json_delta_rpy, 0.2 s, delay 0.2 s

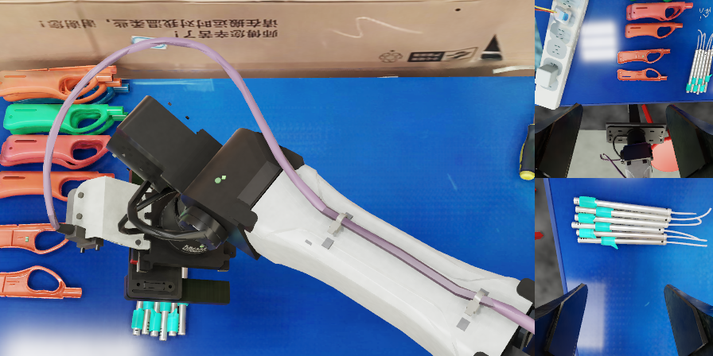R 236 78 110, -4 41 -91, 100 8 0, 79. L 273 356 317, 46 1 -89, 1 -100 0, 87. Camera 52 -9 817, 36 2 -93, 5 -100 0

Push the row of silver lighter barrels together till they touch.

{"done": true}
